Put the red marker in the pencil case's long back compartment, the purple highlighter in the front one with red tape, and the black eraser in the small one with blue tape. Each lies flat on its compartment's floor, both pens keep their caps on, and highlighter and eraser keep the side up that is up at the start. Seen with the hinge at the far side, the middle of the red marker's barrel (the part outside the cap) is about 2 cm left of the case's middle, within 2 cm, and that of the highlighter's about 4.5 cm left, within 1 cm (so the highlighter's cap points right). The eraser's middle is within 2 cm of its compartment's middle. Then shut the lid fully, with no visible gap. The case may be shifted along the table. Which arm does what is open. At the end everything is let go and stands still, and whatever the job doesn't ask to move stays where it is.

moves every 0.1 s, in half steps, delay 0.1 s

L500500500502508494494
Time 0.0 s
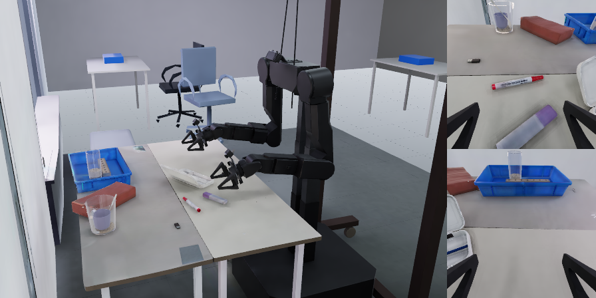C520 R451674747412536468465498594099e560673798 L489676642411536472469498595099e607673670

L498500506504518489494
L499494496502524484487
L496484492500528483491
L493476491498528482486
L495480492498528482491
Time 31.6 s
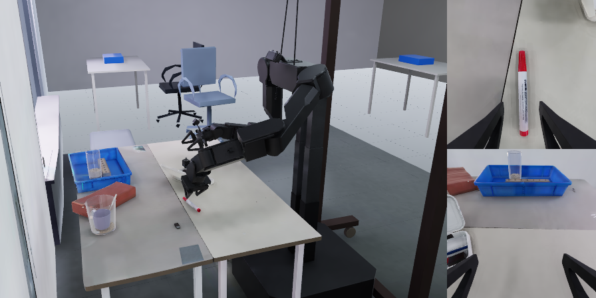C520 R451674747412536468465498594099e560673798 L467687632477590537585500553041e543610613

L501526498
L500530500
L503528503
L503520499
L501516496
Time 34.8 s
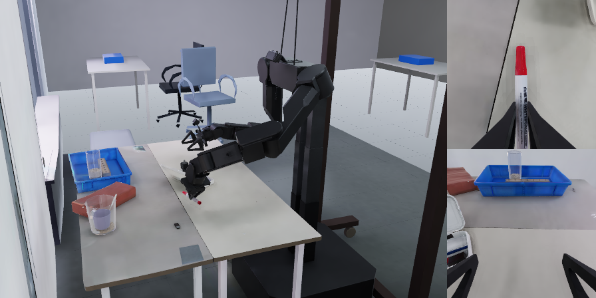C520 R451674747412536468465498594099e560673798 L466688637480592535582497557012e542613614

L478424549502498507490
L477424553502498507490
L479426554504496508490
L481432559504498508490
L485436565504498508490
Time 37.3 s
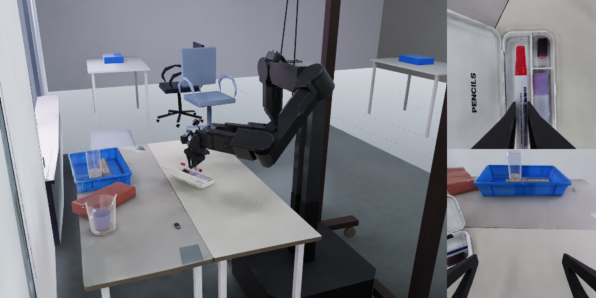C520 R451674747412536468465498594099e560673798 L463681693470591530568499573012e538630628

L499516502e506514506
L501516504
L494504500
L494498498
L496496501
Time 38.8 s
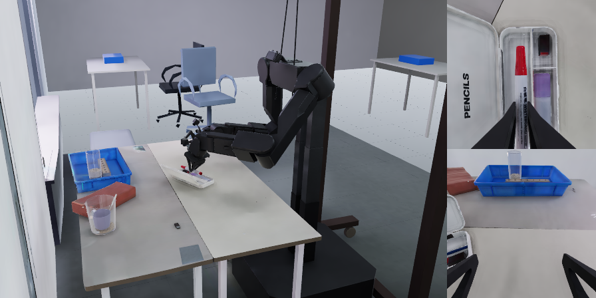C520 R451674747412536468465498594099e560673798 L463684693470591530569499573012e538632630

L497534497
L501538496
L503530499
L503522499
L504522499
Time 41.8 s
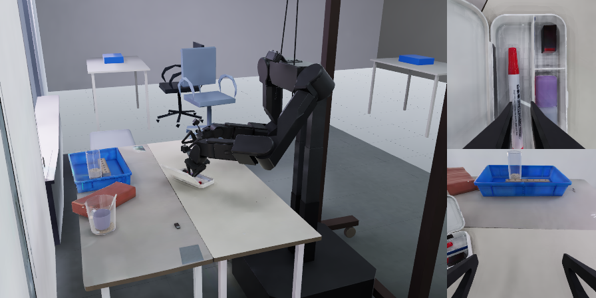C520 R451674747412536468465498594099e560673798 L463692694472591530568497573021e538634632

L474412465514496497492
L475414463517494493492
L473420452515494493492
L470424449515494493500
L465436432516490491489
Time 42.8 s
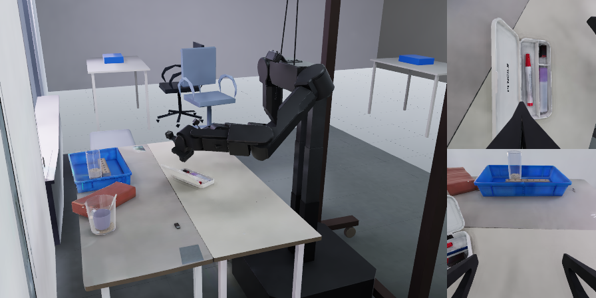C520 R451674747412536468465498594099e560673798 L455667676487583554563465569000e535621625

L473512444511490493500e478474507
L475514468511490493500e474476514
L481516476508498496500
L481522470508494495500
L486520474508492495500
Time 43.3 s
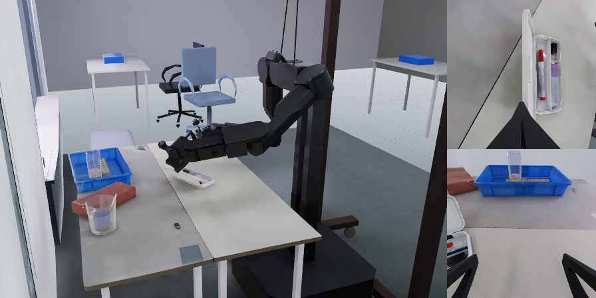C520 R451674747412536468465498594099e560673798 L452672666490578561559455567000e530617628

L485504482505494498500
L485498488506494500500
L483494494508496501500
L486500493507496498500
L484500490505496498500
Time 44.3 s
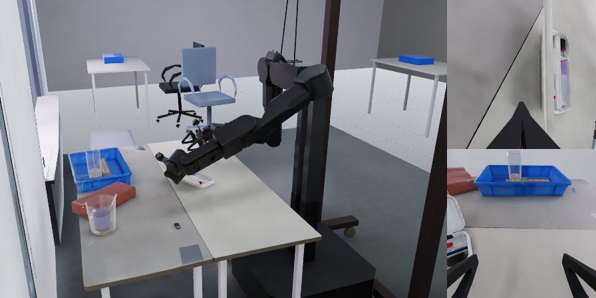C520 R451674747412536468465498594099e560673798 L450680662492574567555447565000e520615640

L492488493
L492490497
L492490497
L494490500
L496492501
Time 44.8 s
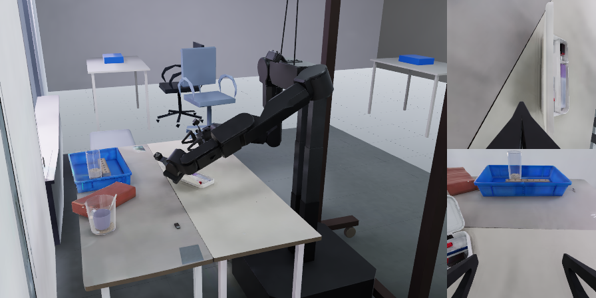C520 R451674747412536468465498594099e560673798 L449679661490574567553447566000e519613641

L497496501
L497498503
hold
hold
hold
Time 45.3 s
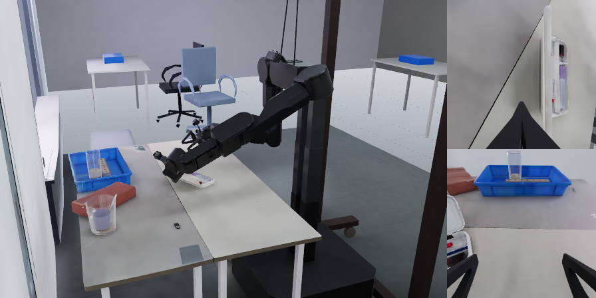C520 R451674747412536468465498594099e560673798 L449678662490573567554447566000e518613642

L501502496
L501502496
hold
hold
hold
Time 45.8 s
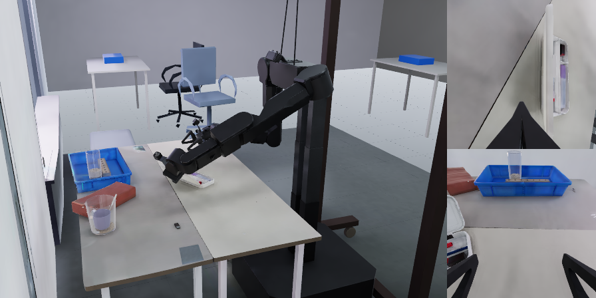C520 R451674747412536468465498594099e560673798 L449679661490574567553447566000e518613642

hold
hold
hold
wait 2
L508512507
L517524512
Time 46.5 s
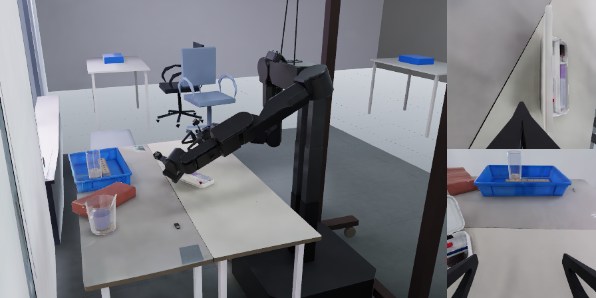C520 R451674747412536468465498594099e560673798 L449679661490574567553447566000e519613641

L532532524501502503500e564552434
L553548519
L547518528497504501500
L533484533494502504500
L534454542492508510500
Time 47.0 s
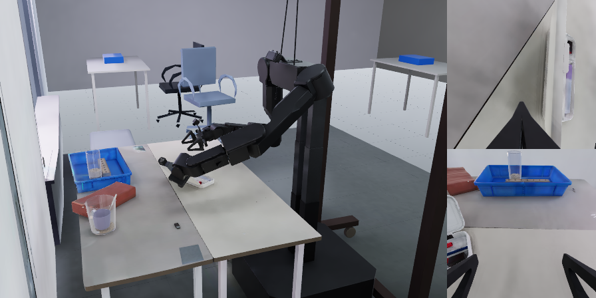C520 R451674747412536468465498594099e560673798 L454684665487575565549447570000e530621631

L537450539491504507500
L546458549491504507500
L552468555491504507500
L556478556491502507500
L557484554488502509500
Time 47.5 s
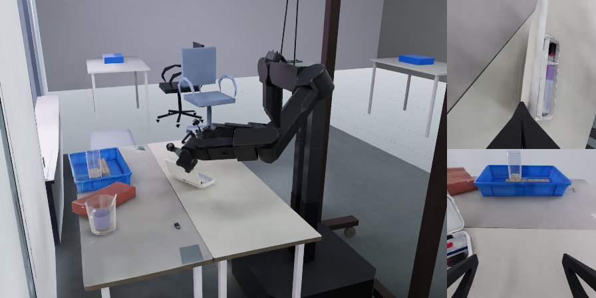C520 R451674747412536468465498594099e560673798 L460674673482580557548457576000e541622620

L561500556487502508500
L559512555487500508500e533534497
L558532553483498507500e530544506
L555540549485494507500
L537522539492500505500
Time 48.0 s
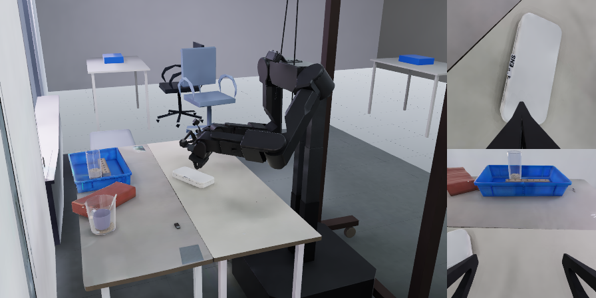C520 R451674747412536468465498594099e560673798 L469678683473587542545473585000e547627619

L534520536494502504500
L524526528490498505500
L532532535492500504500
L526520533
L520514522500502500500
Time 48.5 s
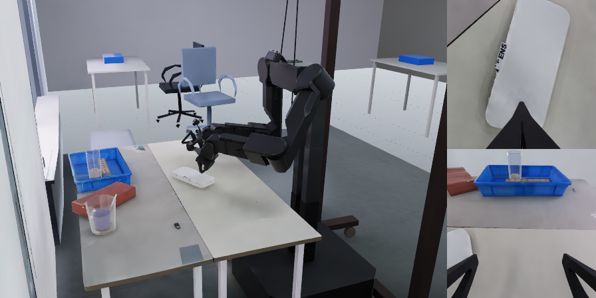C520 R451674747412536468465498594099e560673798 L474685687469589533543482588000e548632621

L512514513497500501500
L515520516
L517522519500502500500
L512514513
L511512510
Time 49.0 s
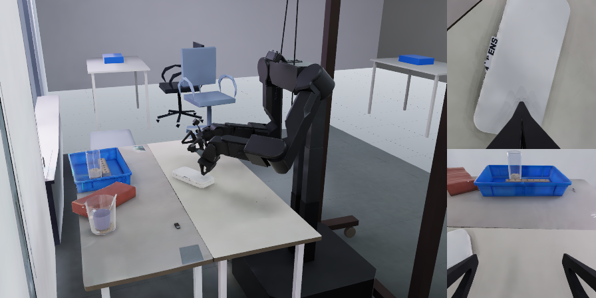C520 R451674747412536468465498594099e560673798 L476688689468589532543484589000e549634622

L510516508497500501500
L512522508
L515518512
L512510508
L508506503
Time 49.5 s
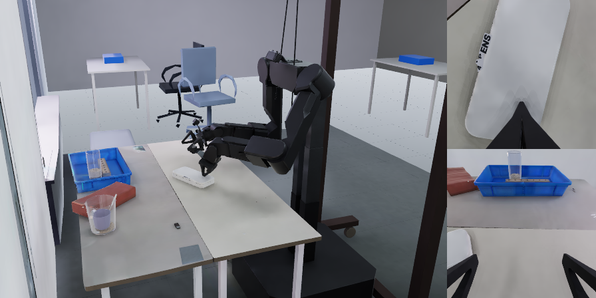C520 R451674747412536468465498594099e560673798 L476690691467589531543485589000e549635623

L508506503
L506504502
L506504502
L504504501
L504504499
L504504501
L504504499
L504504499
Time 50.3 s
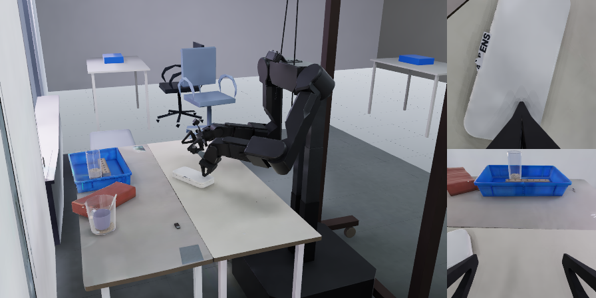C520 R451674747412536468465498594099e560673798 L476690691467589531543486589000e549636623

L504504499
L503504499
L503504499
L504502499
L504502501
L502504501
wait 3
L502488501
L502476501
L500460494500498500514
L493444485501498504507
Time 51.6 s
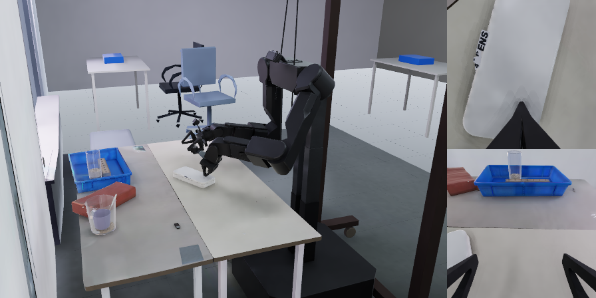C520 R451674747412536468465498594099e560673798 L478690691469590530543485589001e550635623

L486436463497498509511
L484436445495496509500
L478432432493494512515
L476434430493494512512
L483438430494494511518
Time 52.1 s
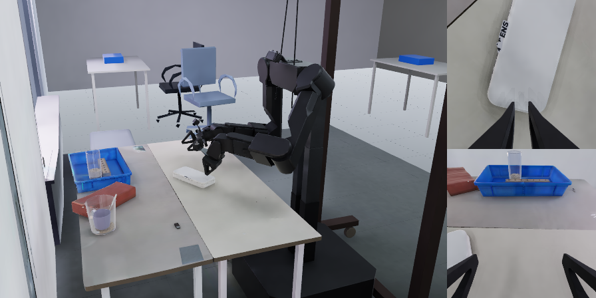C520 R451674747412536468465498594099e560673798 L481684682468591525542489590018e553631618

L481440434494496511512e524470468
L480448455497496509507e516478478
L479454465499496510512
L484456467497498509512
L485456459497496509507
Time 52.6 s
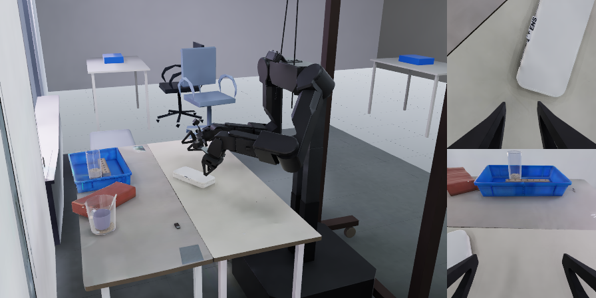C520 R451674747412536468465498594099e560673798 L481679672467592521540493592039e558627612

L479454463496496511500
L477454477499498510500
L477456481499500510507
L478458477499498510507
L480458474499498510505
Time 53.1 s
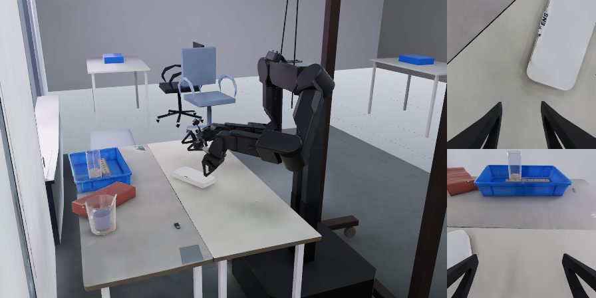C520 R451674747412536468465498594099e560673798 L482677667465592519539496592047e560625610

L482458474497498509500
L479456475497498509500
L478458484499498510500
L477462487501498509500
L480464491501500509500
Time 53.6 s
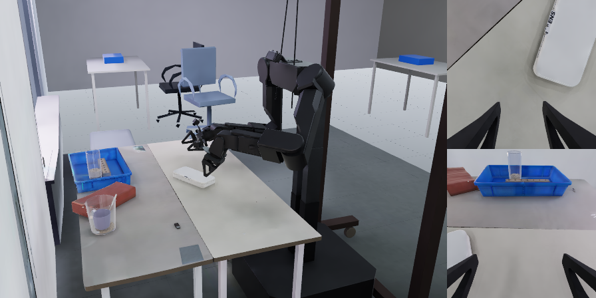C520 R451674747412536468465498594099e560673798 L482676664465592517538497592049e561624609

L479466488499498508500
L481466489499498508500
L480466491499498508500
L484472492500500506500
L493486495
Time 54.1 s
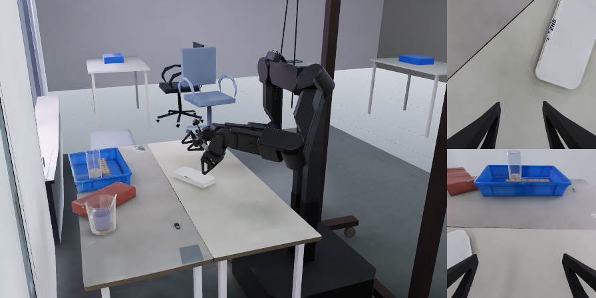C520 R451674747412536468465498594099e560673798 L480672663462591517538499593049e561623608

L499496497
hold
hold
hold
hold
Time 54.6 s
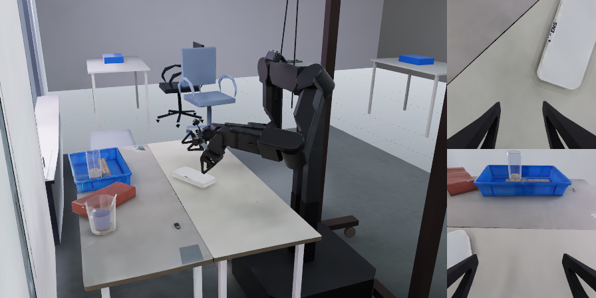C520 R451674747412536468465498594099e560673798 L480672662462591516538499593049e561622608

hold
hold
hold
hold
hold
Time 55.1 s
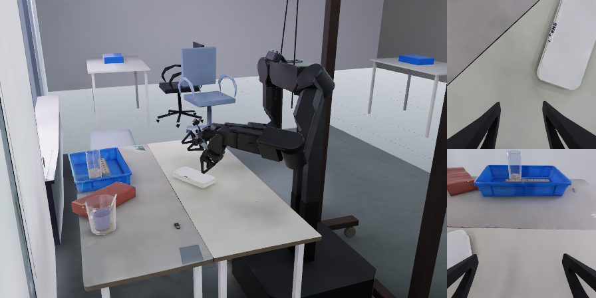C520 R451674747412536468465498594099e560673798 L480671662462591517538499593049e561622608

hold
hold
hold
hold
hold
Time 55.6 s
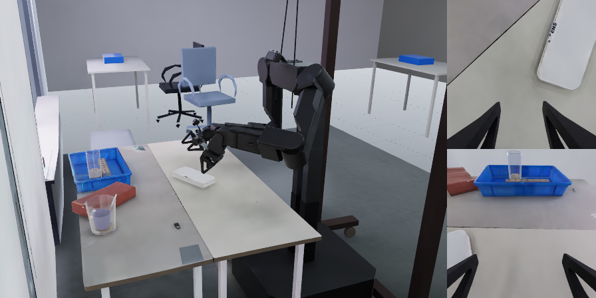C520 R451674747412536468465498594099e560673798 L480671662462591517538499593049e561622608

done
